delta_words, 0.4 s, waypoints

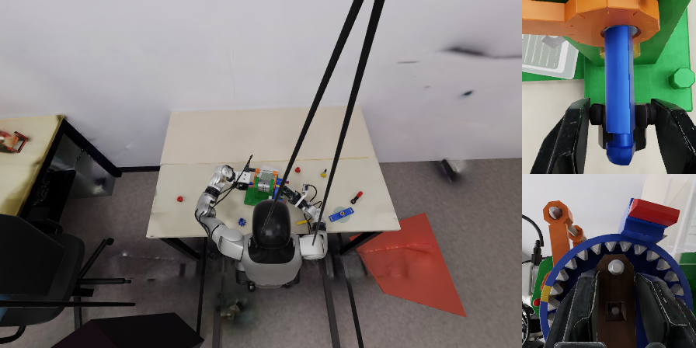R 90 1020 495, -76 -13 63, 4 97 24, 24. L -83 1018 510, 56 83 2, -20 16 -97, 39. Camera 1119, -1 87 49, 100 1 0

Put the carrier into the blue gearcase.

R left 10 away 2 tipaway 0 close 24 L down 1 tipaway 0 close 39
